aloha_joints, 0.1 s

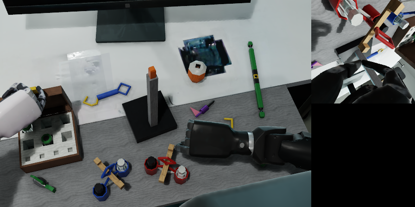R joints -46 -47 65 -13 -66 -7 -14, 390 -38 112, 51 49 -71, -14 86 50, 0, tips 3 97 170, 6 123 180, -7 91 119, -27 92 121, -46 95 119. L joints -64 68 -79 13 86 7 37, 555 294 199, 89 5 -45, 6 -100 0, 43, tips 14 97 165, 16 164 170, 22 103 108, 41 105 108, 58 110 104. Camera 107 80 868, 47 -10 -88, -20 -98 0
[-1.120, 1.187, -1.372, 0.235, 1.508, 0.124, 0.646, 0.46, 0.014, 0.097, 0.165, 0.016, 0.164, 0.170, 0.022, 0.103, 0.108, 0.041, 0.105, 0.108, 0.058, 0.110, 0.104, -0.796, -0.822, 1.130, -0.225, -1.159, -0.128, -0.251, 0.00, 0.003, 0.097, 0.170, 0.006, 0.123, 0.180, -0.007, 0.091, 0.119, -0.027, 0.092, 0.121, -0.046, 0.095, 0.119]

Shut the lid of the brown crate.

[-1.089, 1.284, -1.380, 0.054, 1.483, 0.091, 0.579, 0.29, 0.014, 0.097, 0.165, 0.016, 0.163, 0.170, 0.022, 0.103, 0.108, 0.041, 0.105, 0.108, 0.058, 0.110, 0.104, -0.796, -0.822, 1.130, -0.225, -1.159, -0.128, -0.251, 0.00, 0.003, 0.097, 0.170, 0.006, 0.123, 0.180, -0.007, 0.091, 0.119, -0.027, 0.092, 0.121, -0.046, 0.095, 0.119]
